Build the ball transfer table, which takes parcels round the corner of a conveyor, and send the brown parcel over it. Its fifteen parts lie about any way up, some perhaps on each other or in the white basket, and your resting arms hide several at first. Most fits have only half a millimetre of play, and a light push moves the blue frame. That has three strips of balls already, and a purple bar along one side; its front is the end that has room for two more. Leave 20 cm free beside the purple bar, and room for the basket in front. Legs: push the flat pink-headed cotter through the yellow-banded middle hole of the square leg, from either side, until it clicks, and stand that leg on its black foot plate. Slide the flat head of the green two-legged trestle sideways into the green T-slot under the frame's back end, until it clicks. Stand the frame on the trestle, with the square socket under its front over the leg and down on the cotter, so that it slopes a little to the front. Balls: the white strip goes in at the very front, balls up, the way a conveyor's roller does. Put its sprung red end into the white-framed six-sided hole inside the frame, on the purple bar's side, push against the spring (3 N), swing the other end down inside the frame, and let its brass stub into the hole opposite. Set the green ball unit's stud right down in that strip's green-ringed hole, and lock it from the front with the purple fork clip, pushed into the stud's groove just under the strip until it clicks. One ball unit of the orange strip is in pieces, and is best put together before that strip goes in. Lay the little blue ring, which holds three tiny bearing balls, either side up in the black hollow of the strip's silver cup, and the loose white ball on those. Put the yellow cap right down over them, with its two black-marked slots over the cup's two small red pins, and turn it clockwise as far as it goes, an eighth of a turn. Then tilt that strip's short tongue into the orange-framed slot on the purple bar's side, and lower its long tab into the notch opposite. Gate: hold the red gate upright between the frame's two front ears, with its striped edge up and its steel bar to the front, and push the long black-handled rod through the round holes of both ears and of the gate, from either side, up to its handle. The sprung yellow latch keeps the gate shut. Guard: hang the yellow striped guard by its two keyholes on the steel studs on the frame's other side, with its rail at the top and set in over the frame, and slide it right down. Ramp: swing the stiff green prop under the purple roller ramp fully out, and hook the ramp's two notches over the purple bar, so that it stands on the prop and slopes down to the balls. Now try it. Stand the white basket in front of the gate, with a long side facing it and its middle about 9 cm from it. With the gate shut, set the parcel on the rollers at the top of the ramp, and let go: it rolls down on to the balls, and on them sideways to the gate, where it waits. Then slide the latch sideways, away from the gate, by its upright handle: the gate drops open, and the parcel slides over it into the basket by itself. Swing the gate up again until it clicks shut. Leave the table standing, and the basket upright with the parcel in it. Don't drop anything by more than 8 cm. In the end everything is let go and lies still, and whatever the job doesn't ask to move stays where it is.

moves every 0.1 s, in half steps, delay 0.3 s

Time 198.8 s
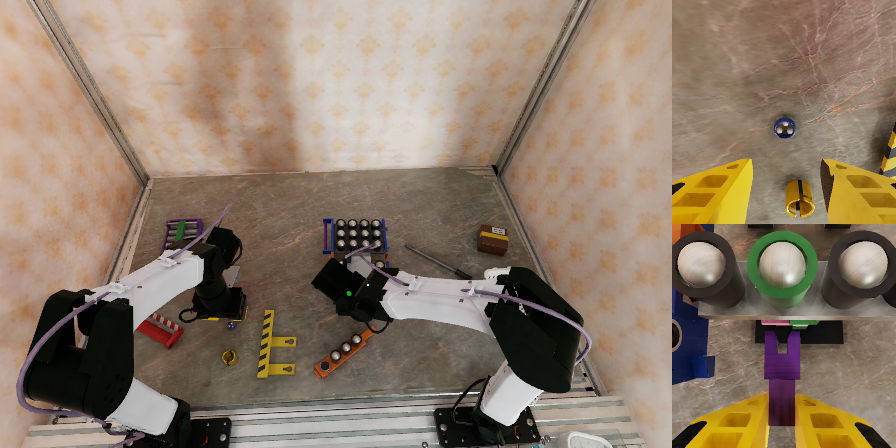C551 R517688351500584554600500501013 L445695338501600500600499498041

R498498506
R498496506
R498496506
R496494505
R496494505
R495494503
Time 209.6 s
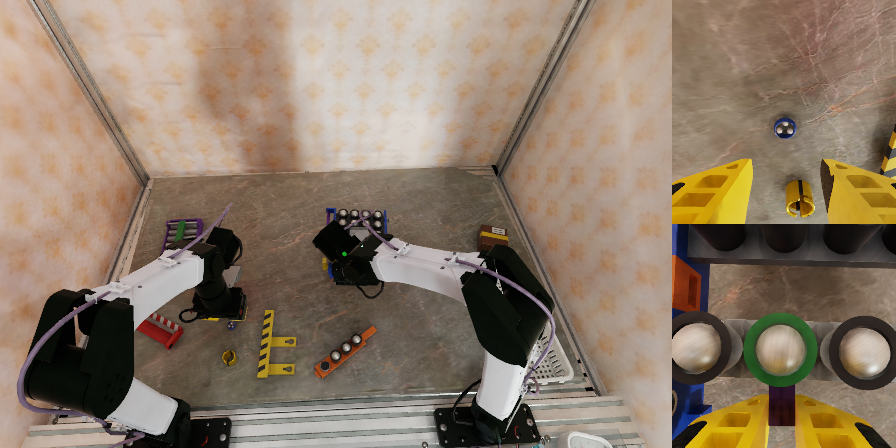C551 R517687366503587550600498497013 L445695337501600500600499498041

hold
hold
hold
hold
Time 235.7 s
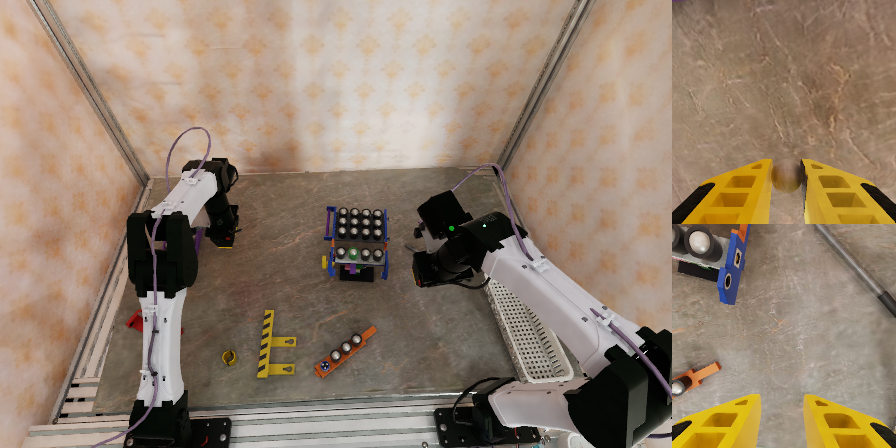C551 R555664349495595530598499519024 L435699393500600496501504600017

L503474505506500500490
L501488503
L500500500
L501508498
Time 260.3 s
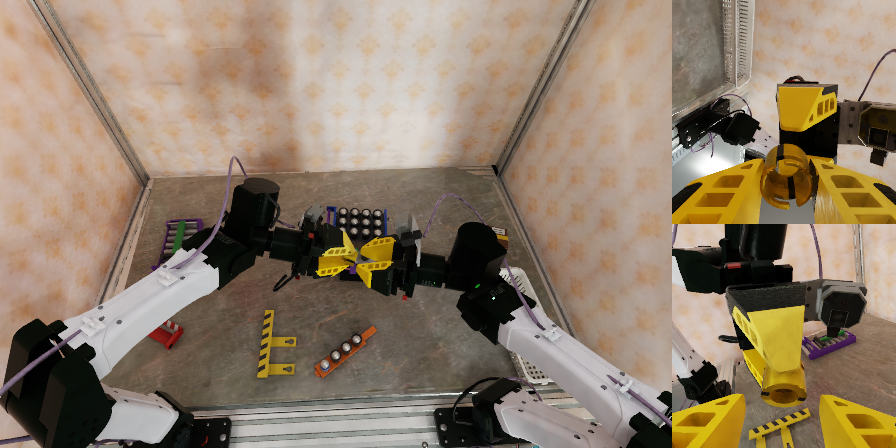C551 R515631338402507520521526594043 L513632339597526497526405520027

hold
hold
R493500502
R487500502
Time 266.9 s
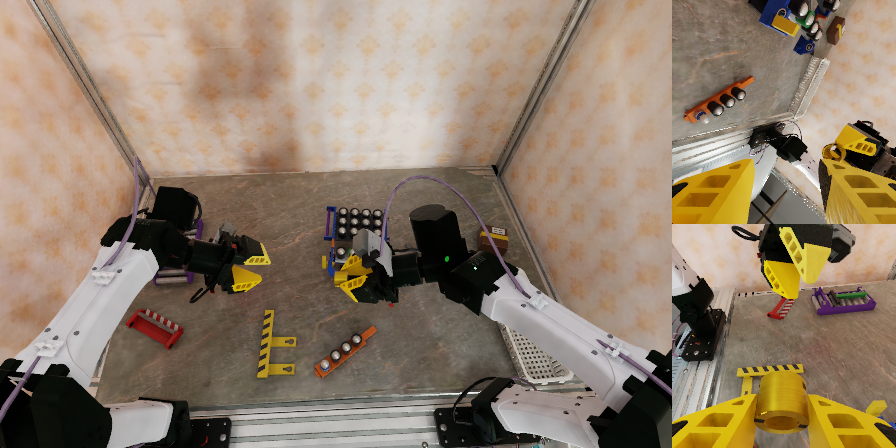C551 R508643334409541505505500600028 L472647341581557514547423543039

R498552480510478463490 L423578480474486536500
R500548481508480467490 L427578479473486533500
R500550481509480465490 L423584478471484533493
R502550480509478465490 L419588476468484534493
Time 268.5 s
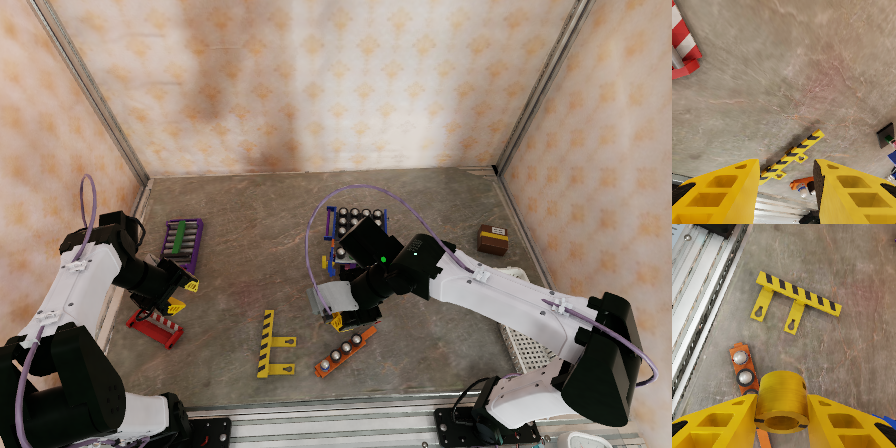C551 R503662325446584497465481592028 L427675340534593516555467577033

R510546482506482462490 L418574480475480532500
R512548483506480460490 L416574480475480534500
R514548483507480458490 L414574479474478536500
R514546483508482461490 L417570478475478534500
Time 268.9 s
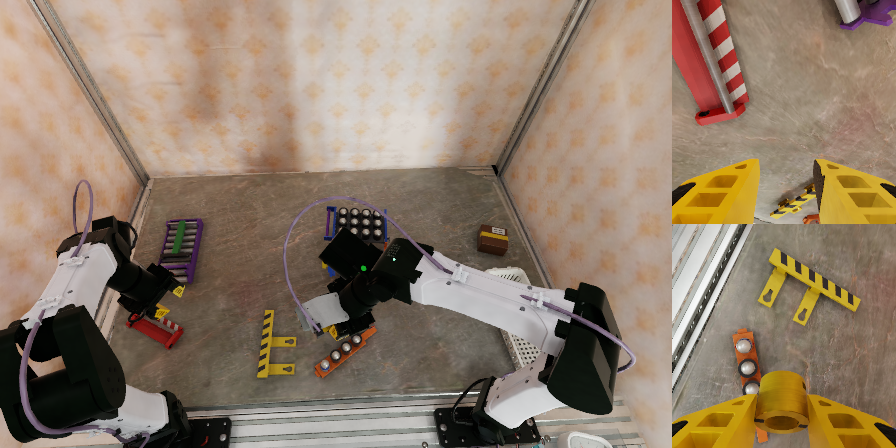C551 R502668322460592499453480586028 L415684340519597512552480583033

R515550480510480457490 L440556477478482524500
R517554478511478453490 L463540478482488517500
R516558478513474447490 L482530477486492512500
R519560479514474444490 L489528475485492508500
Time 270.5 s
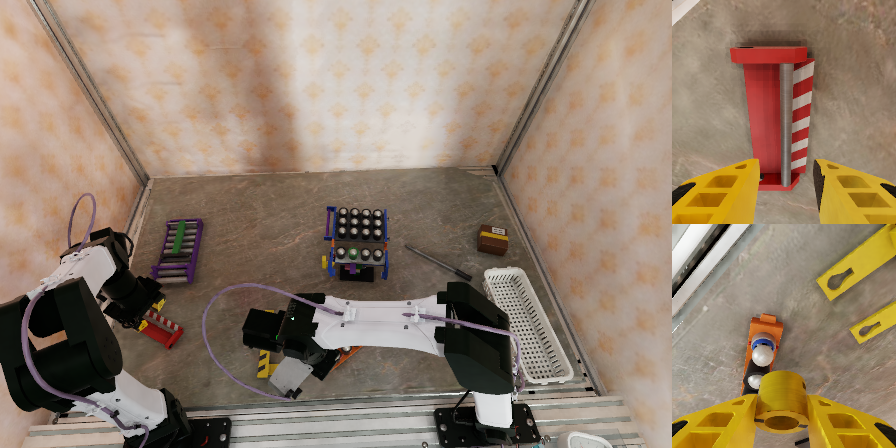C551 R497688314507598520422493562028 L401694338500600501543499590033

R534546492495496475490
R534542492495496475490
R534536492495496477490
R534534492497496478490
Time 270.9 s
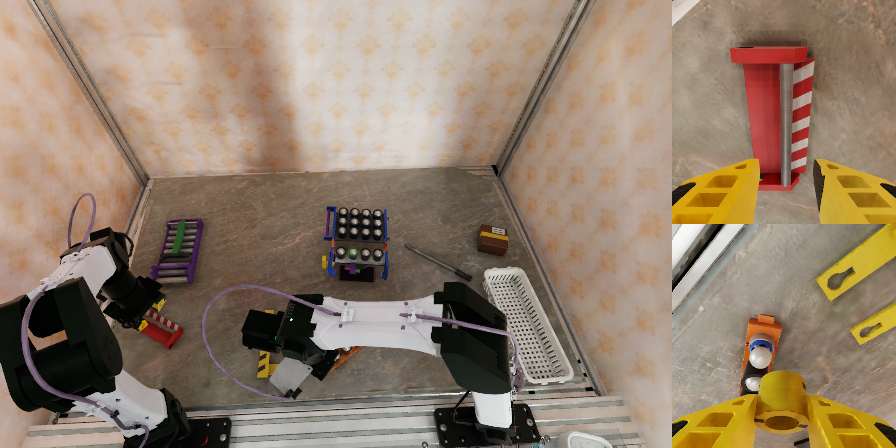C551 R496689315508597521421493561028 L401694338500600501543499590033

R535534490497496478490
R537534491495496477490
R532530491496496480490
R525516495497496484490
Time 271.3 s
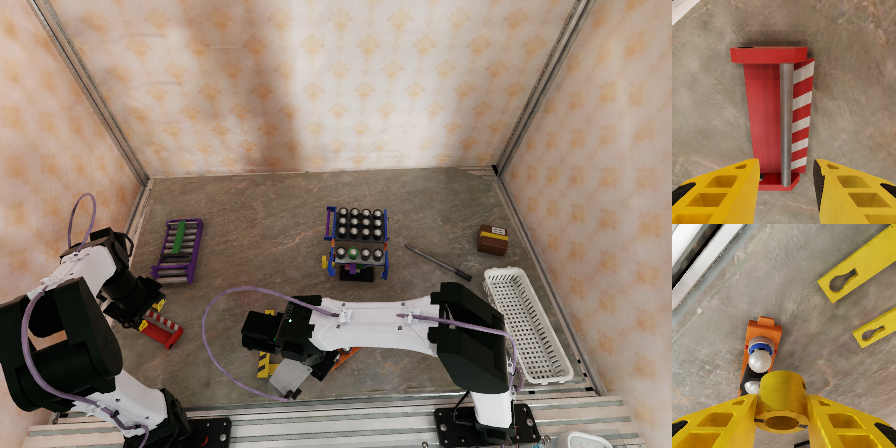C551 R497690315509597521421494561028 L401694338500600501543499590033

R520504496497498489490
R514498496498498493490
R511498497
R506498500
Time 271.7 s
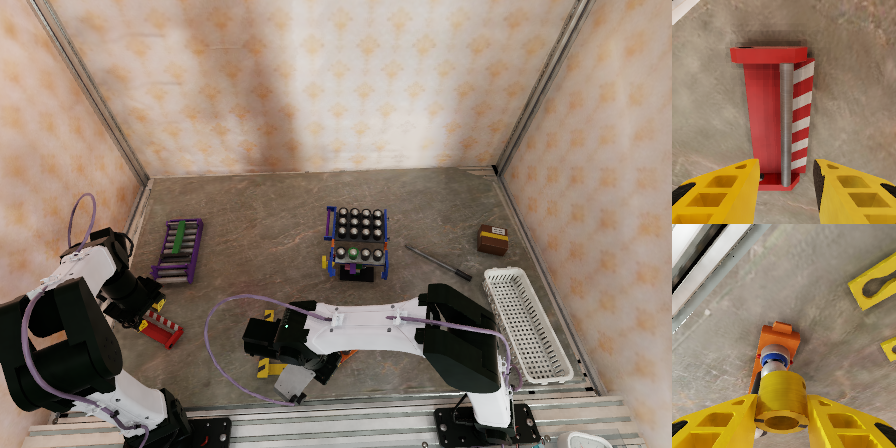C551 R499694314515597520420500560028 L401694338500600501543499590033

hold
hold
hold
hold
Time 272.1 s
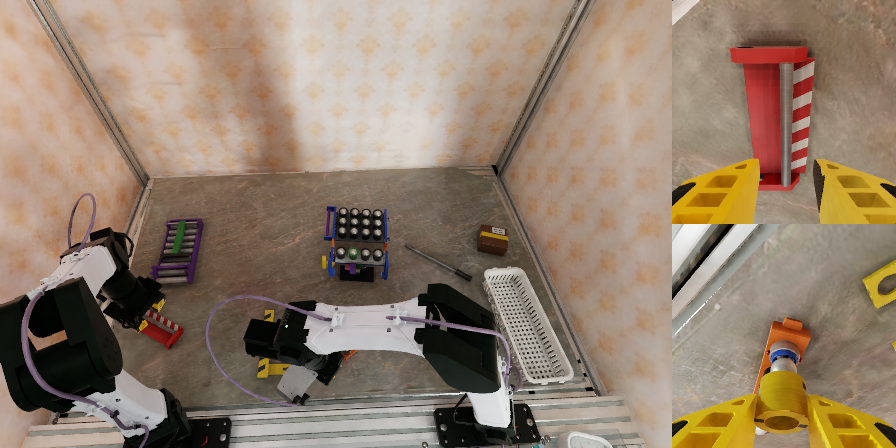C551 R501694313518597519420503560028 L401694338500600501543499590033

hold
R497500501504502501490
R499504502506502502490
R499506502508502502490
R496508501509502505490
R489504503508502507490
R482500503505504510490
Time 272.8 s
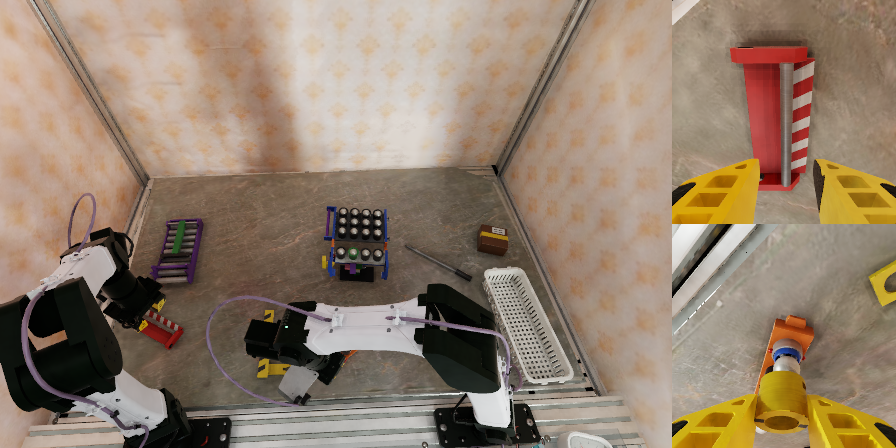C551 R502694314519596520420504559028 L401694338500600501543499590033

R484498503503504509490
R484498503503504509490
R484498503503504509490
R484498503503504509490
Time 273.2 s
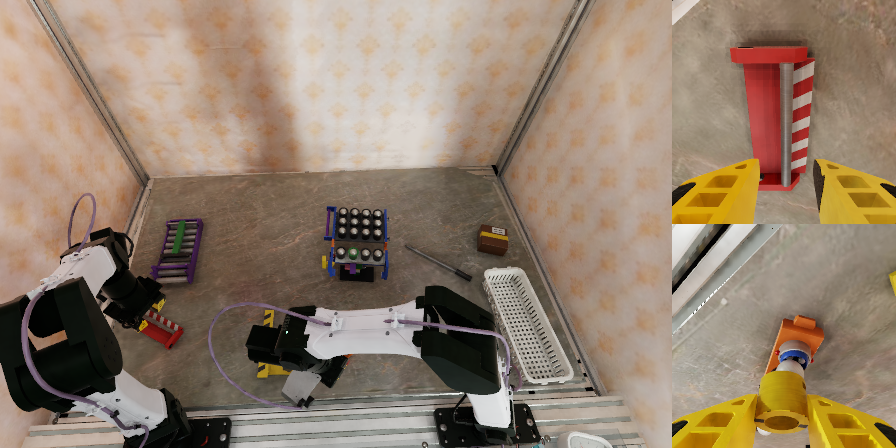C551 R503695313520595522419504558028 L401694338500600501543499590033

R485498501503504509490
R489498503502502507490
R491496501
R496496501
R496496499
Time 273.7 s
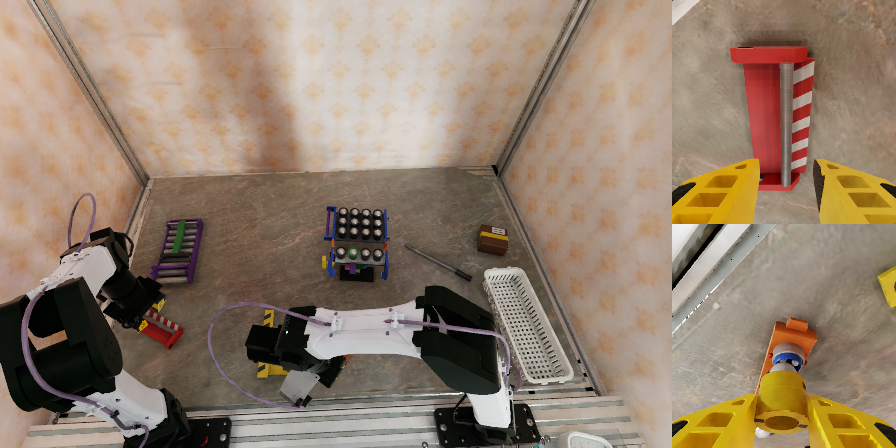C551 R502696314519596522420501560028 L401694338500600501543499590033

R498496499
R498496499
R500496500
R500496500
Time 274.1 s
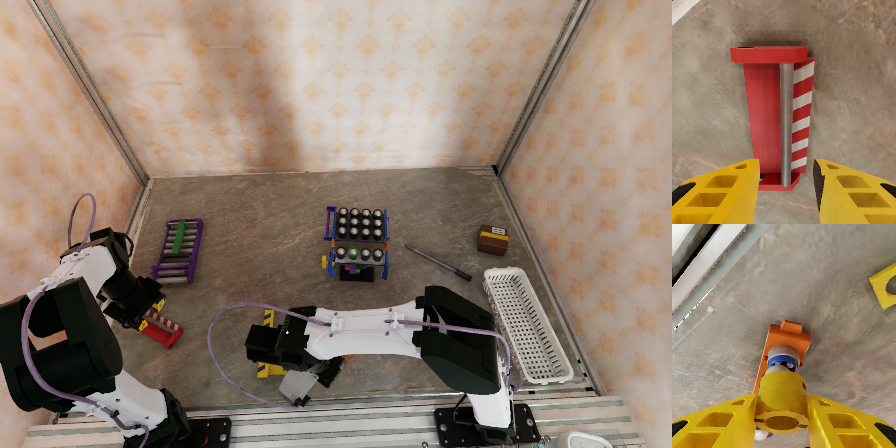C551 R501696314517596523420500560028 L401694338500600501543499590033

R500496500
R500496500
R500496500
hold
hold
R500500500
R500506500
R500506500
R500504500
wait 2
R500506500
R500510500
R500510500
R500508500
R500506500
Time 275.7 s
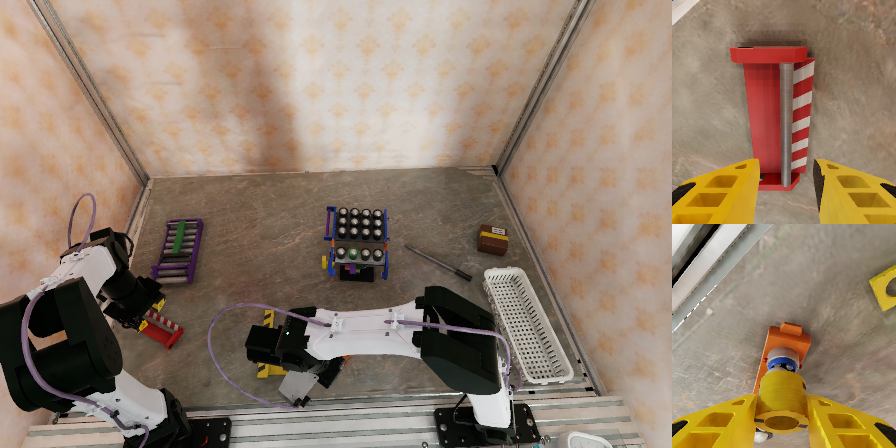C551 R501696314517596523420500560028 L401694338500600501543499590033

R500506500
R500504500
R500504500
R500504500
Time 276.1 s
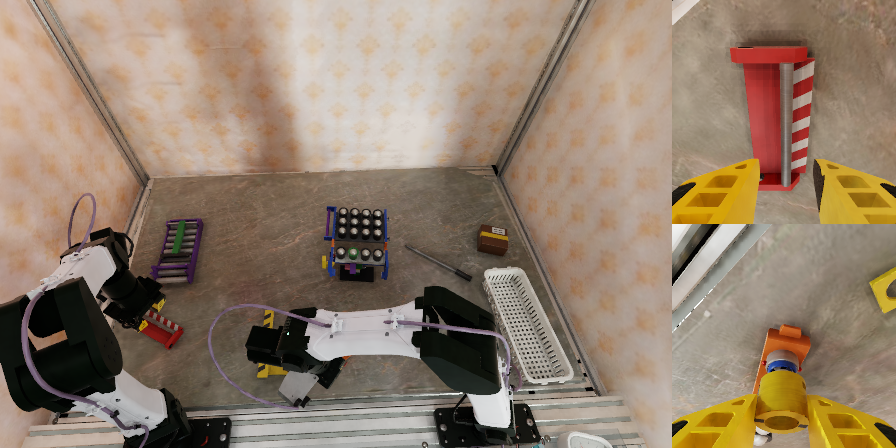C551 R501697314517596523420499560028 L401694338500600501543499590033

R500504500
R500504500
R502504501
R502504501
R502504501
R503504499
R503508499
R502510501
R500510500
R500508500
R500508500
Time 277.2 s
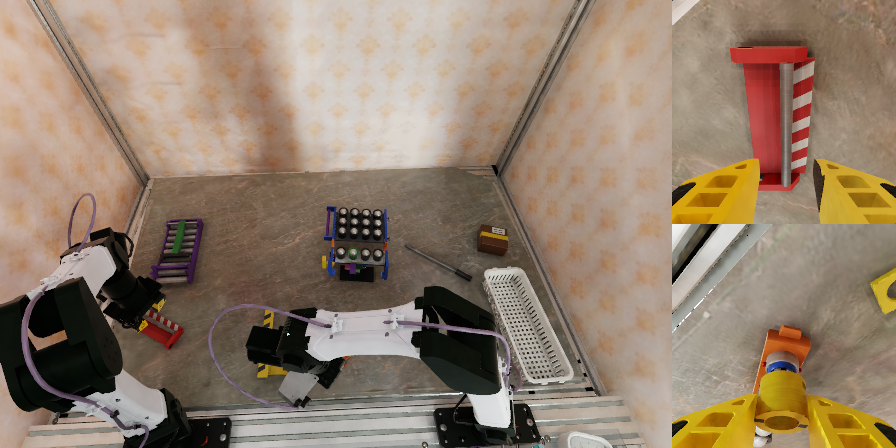C551 R501697314517596523420499560028 L401694338500600501543499590033

R502506501
R502506501
R503506499
R503506499
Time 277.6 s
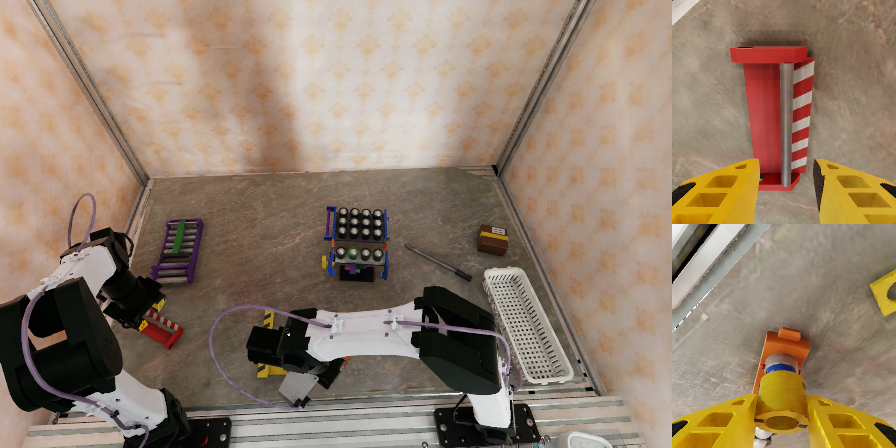C551 R501698314516596523420499560028 L401694338500600501543499590033

R502506501
R500504500
R500504500
R500504500
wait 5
R500502500
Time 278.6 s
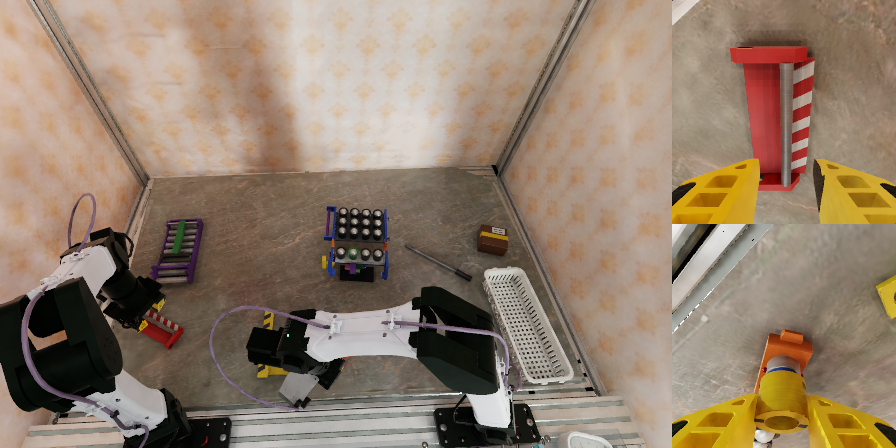C551 R501698314517596523420500560028 L401694338500600501543499590033

R500506500
R500506500
R502504501
R502504501
R502504501
R503502499
R503502499
hold
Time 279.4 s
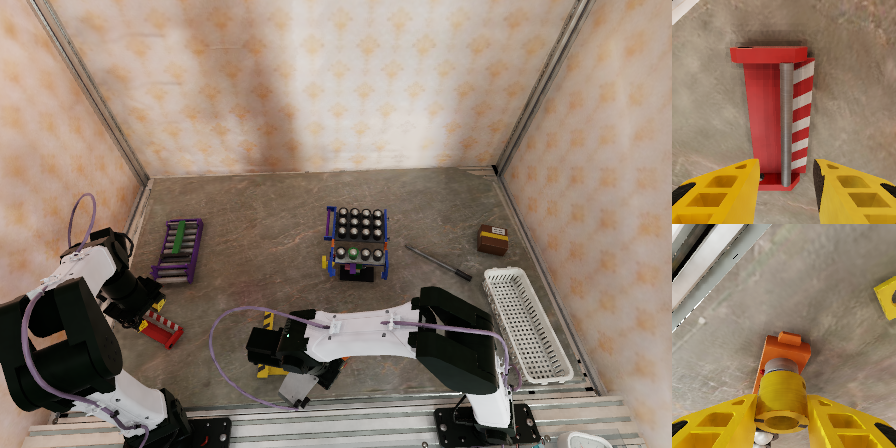C551 R501699314517596523420499560028 L401694338500600501543499590033

R502504501
R502506501
R500504500
hold
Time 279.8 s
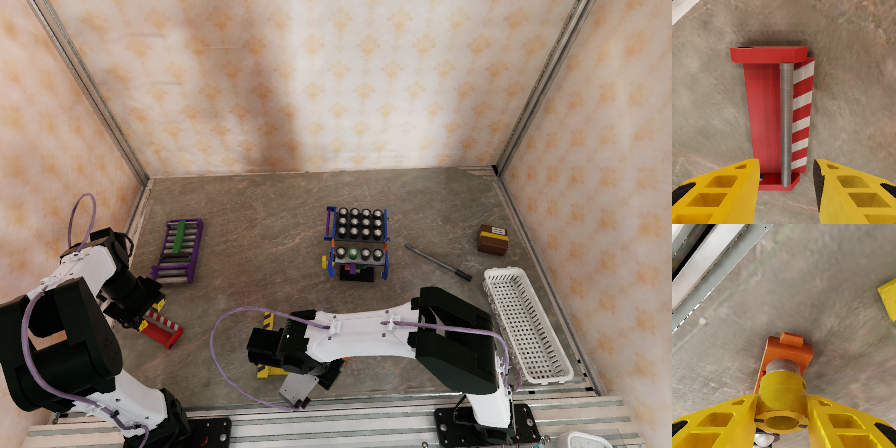C551 R501699314517596523420500560028 L401694338500600501543499590033

hold
hold
R500502500
R500506500
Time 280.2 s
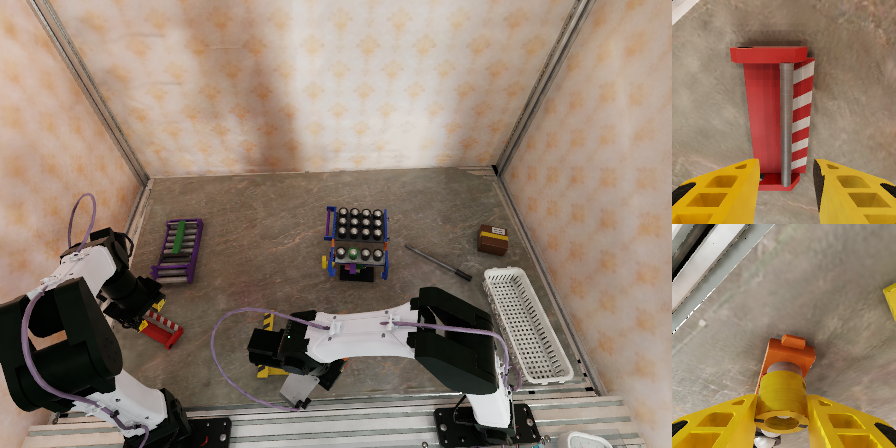C551 R501700314517596523420500560028 L401694338500600501543499590033

R500504500
R500504500
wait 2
R500504500
R500506500
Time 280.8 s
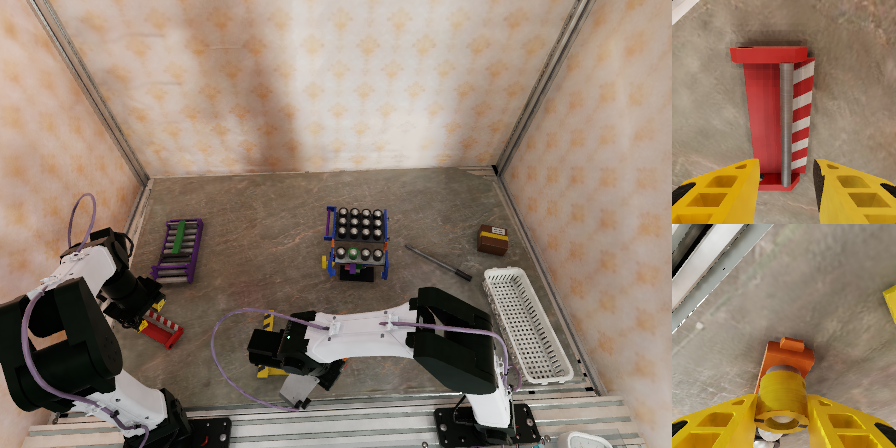C551 R501700314517596523420500560028 L401694338500600501543499590033

R502506501
hold
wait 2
R500502500
R502506501
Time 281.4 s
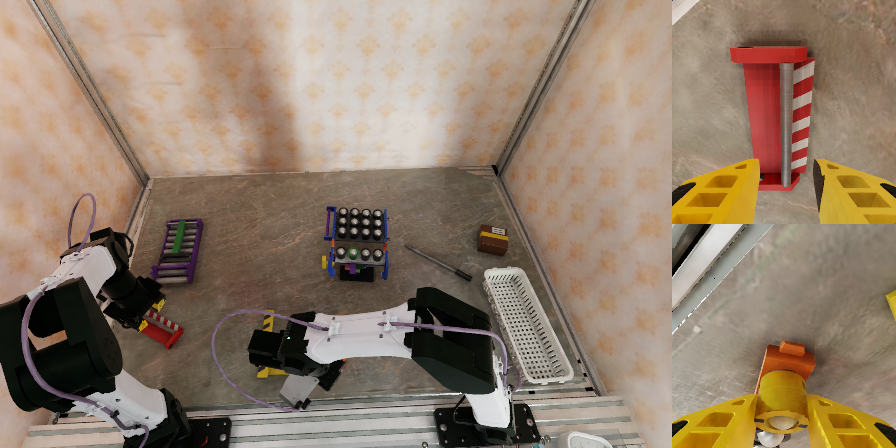C551 R501701314517596523420500560028 L401694338500600501543499590033

R500508500
R500510500
R500508500
R500506500
R500506500
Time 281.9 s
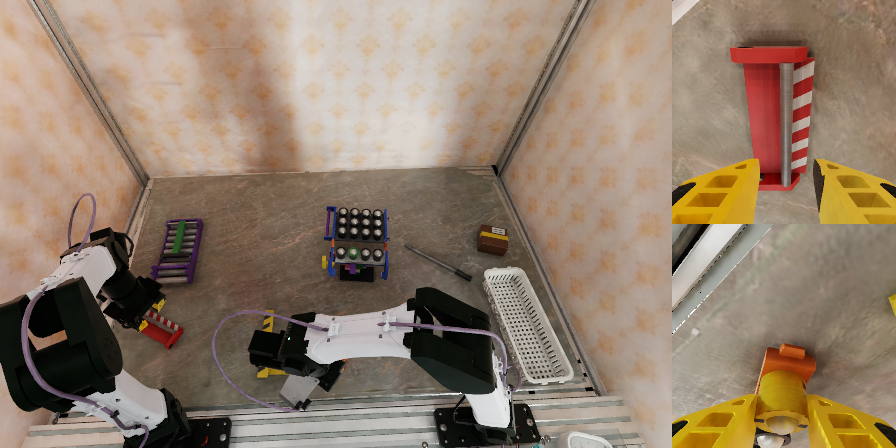C551 R501702314517596523420499560028 L401694338500600501543499590033

R500506500
R500506500
R500506500
R500506500
R500506500
R500506500
R500506500
R500504500
R500506500
R500506500
R501504503500516500490
R501504503500530500490
R501504503500544500490
R500504500498552499490
R501504498497556501490
R501504498497558501490
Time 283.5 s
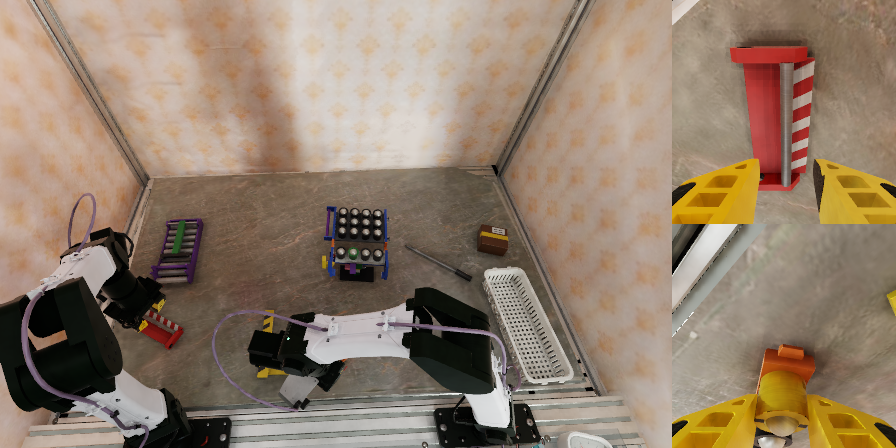C551 R501702314518596523423499564028 L401694338500600501543499590033

R498504499497560503490
R497504501497562503490
R495504503496562505490
R491504501498562506490
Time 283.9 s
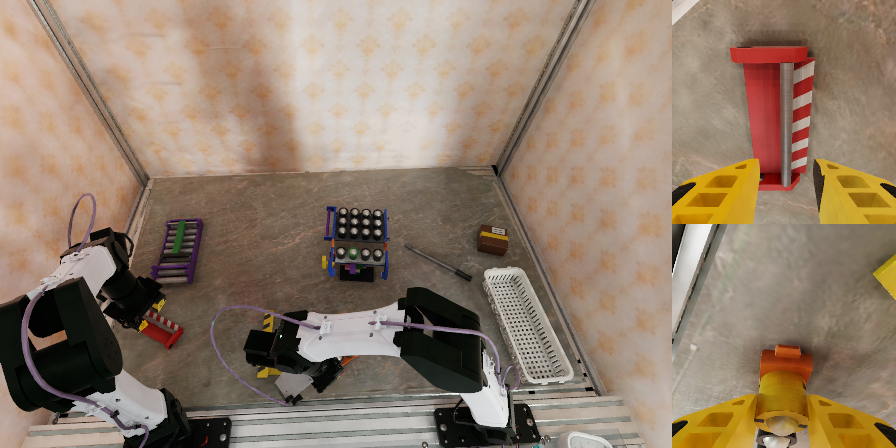C551 R502702313524595519441499581028 L401694338500600501543499590033

R489506501498562506490
R491504503498562506490
R490504505498562506490
R488504505498562506490
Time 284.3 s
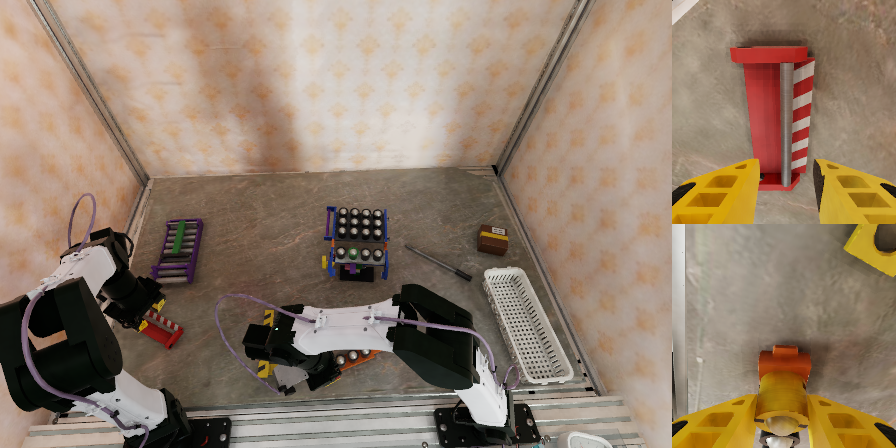C551 R502702313528595512463499593028 L401694338500600501543499590033

R488504505499548504490
R488504505499532504490
R487504506501520504490
R487504506499516504490
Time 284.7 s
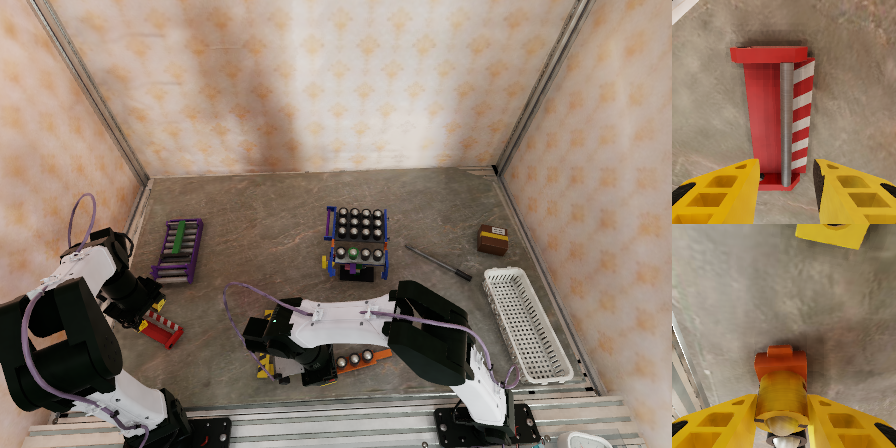C551 R503702313529595505484499599028 L401694337500600501543499590033

R487504506499512504490
R487504506499512504490
R487504508499512504490
R487504508499510504490
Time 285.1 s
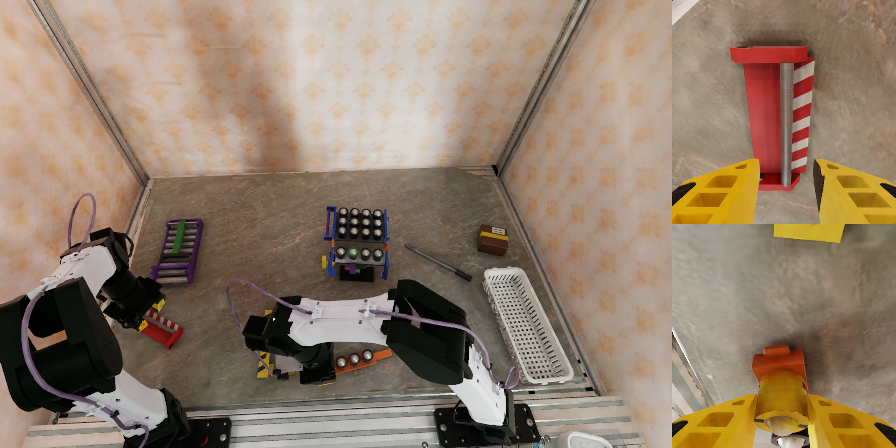C551 R503702313530595504491499600028 L401694337500600501543499590033

R487504508499510504490
R487504508499510504490
R487504508498510506490
R487504506498510506490
R487504508499510504490
R489506507499524504490
R492506506498538506490
R492506504498548506490
R495506503499554504490
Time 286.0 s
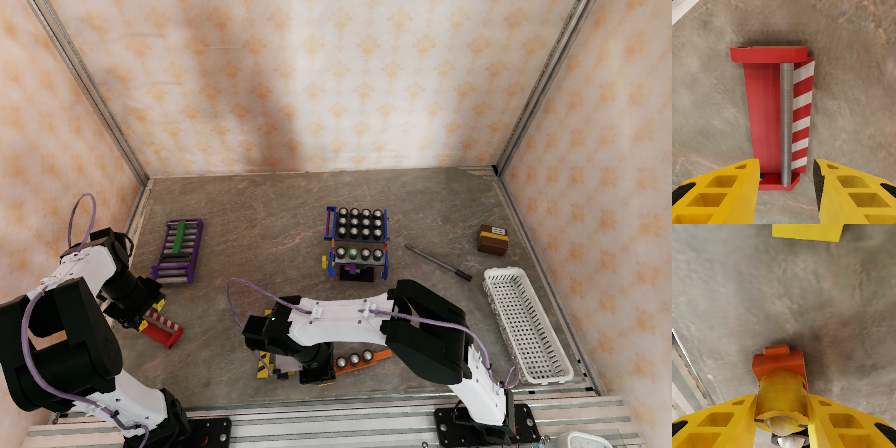C551 R503702313530595504492499600028 L401694337500600501543499590033

R495504503499556504490
R496502501499558504490
R498504499499558504490
R501506498497560501490
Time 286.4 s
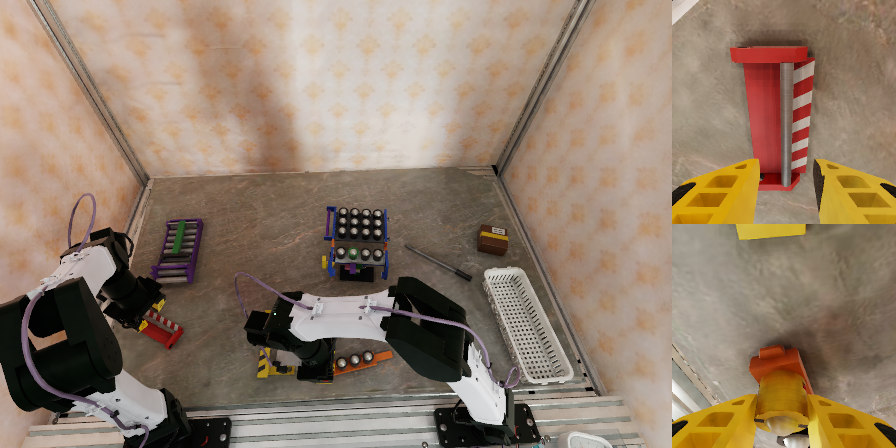C551 R503702313529596499509499600028 L401694337500600501543499590033

R500506500497546501490
R500506500497532501490
R500506500497520501490
R499506502499516502490
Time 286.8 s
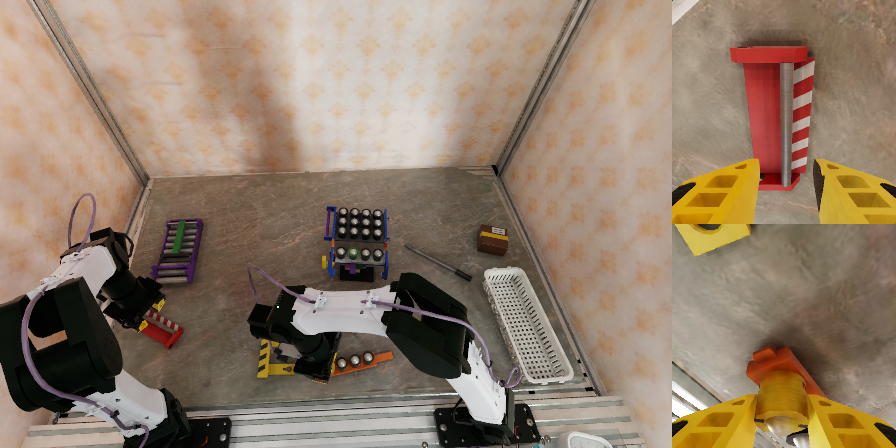C551 R503702312527596492531499595028 L401694337500600501543499590033

R499506502499514502490
R499506502499512502490
R499506502497510501490
R499506502497510501490
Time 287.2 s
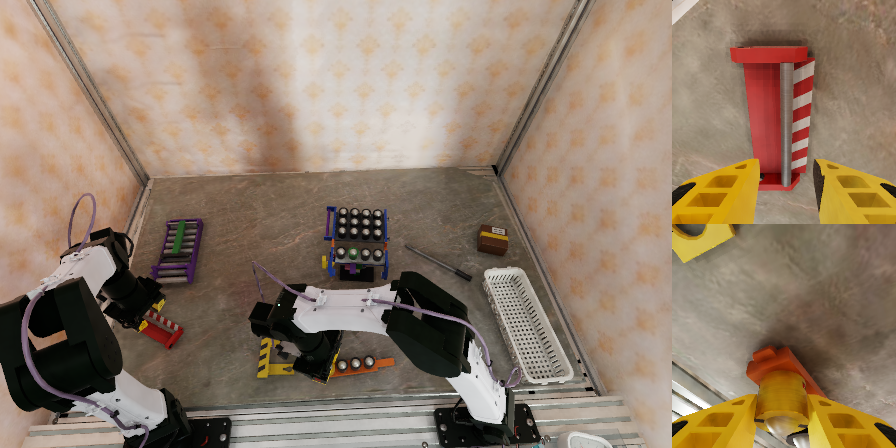C551 R503702312527596490537499593028 L401694337500600501543499590033

R499506504497510501490
R499506504497510501490
R499506504497510501490
R499506502497510501490
R499506504499510502490
R502506501496522501490
R503504497494536500490
R503504497494534500490
R503504499496526499490
R503504499496518499490
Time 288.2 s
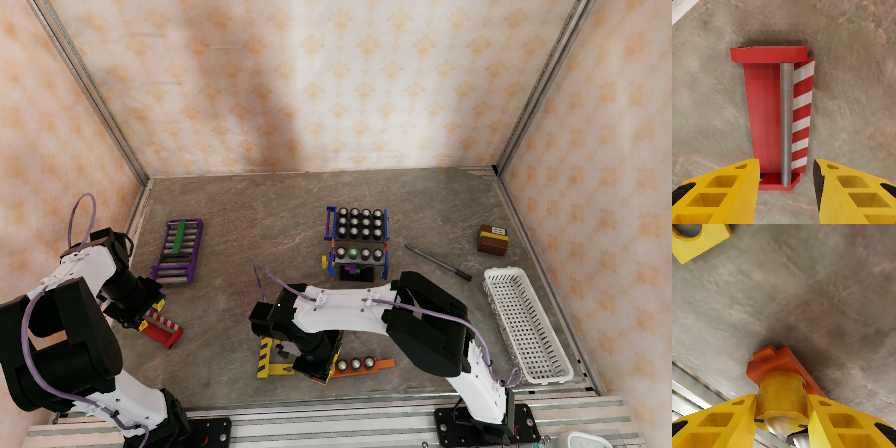C551 R503702312527596489540499591028 L401694337500600501543499590033

R504504501496514499490
R504504501496512499490
R504504501496510499490
R504506501496510499490
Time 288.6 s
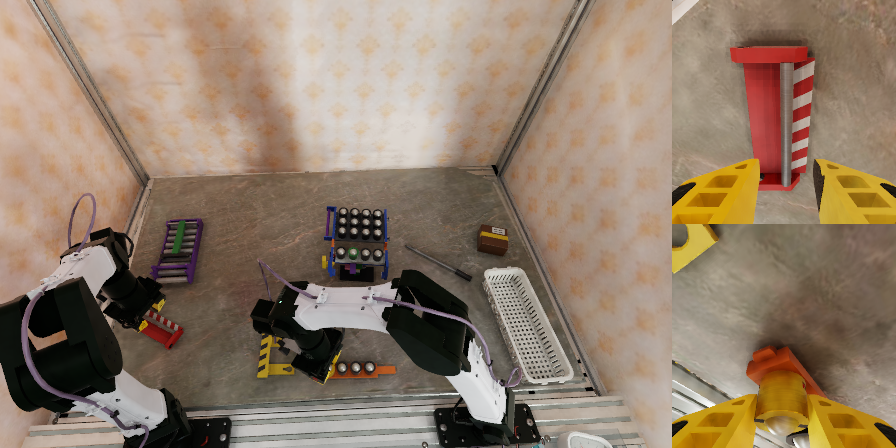C551 R503702312526596486548500588028 L401694337500600501543499590033

R504506501496510499490
R504504501496510499490
R504504501496510499490
R504506501496510499490
R504504501496510499490
R504504501496510499490
R504506499496520499490
R503506499497532501490
R503508499497540501490
R503508499497544501490
R503508499498536499490
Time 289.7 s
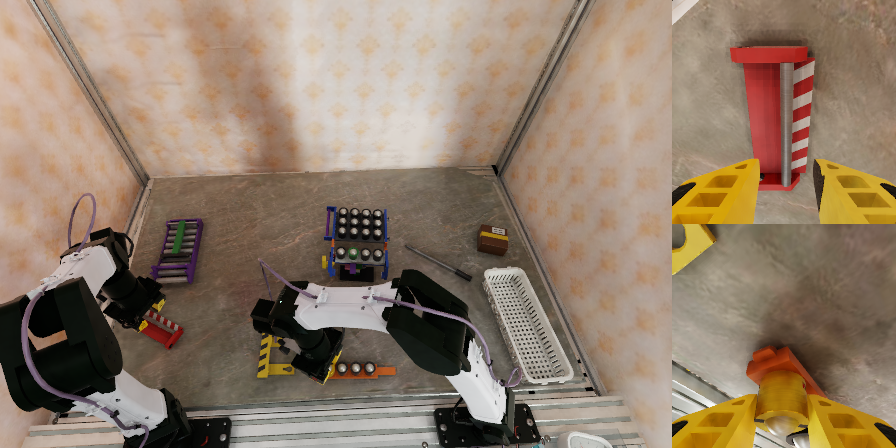C551 R502702312525596486550500587028 L401694337500600501543499590033

R504508501498526499490
R504508501498518499490
R506508502498516499490
R506508502498514499490
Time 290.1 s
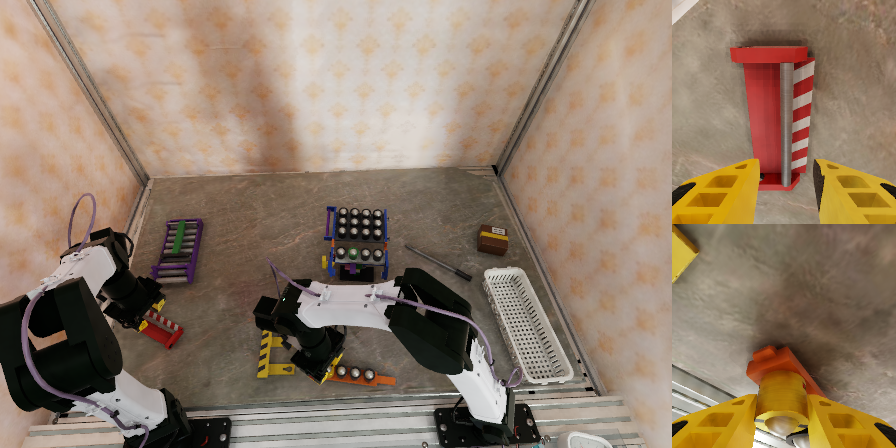C551 R502702311523596483561500579028 L401694337500600501543499590033

R506508502498512499490
R506508502498512499490
R506508502498510499490
R506508502498510499490
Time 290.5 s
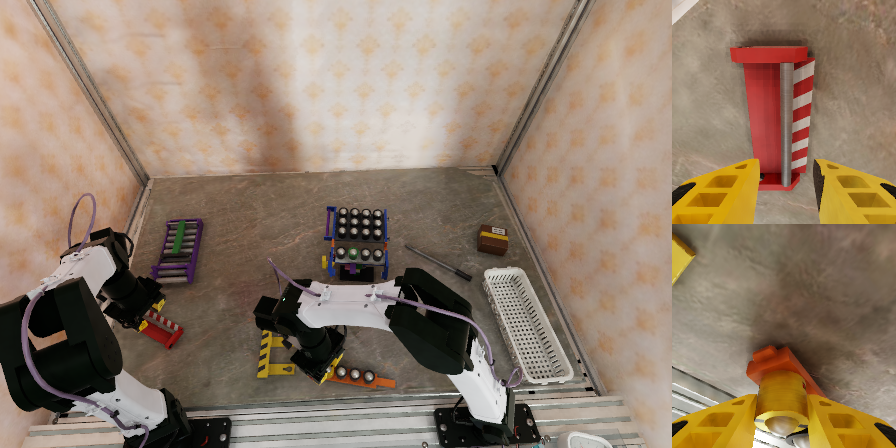C551 R502702311522596482563500578028 L401694337500600501543499590033

R506508502498510499490
R505508504498510499490
R505508504498510499490
R505508504498510499490
R504496501498508499490
R503486499500504500490
R503476499500502500490
R502466501500500500490
R502462513500500500490
R502458528
R502458540
R503460549
R509464549
R512466542
R510466528499496496490
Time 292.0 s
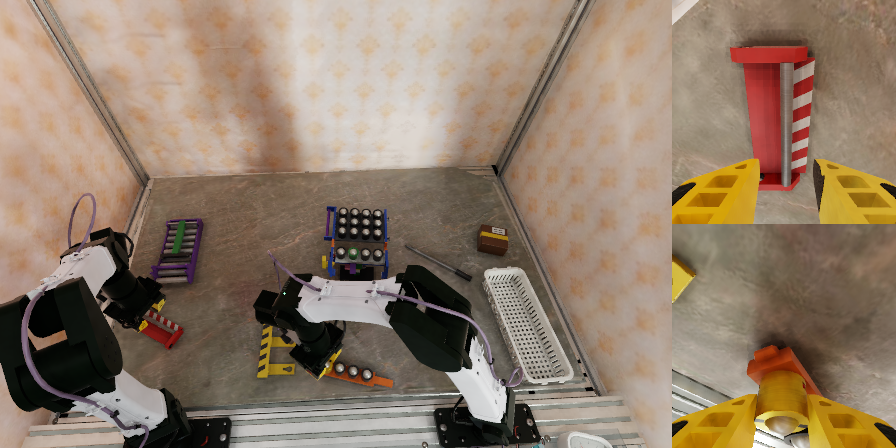C551 R501701316520596483564500577028 L401694337500600501543499590032

R508470521
R507474517
R507478517
R508476515
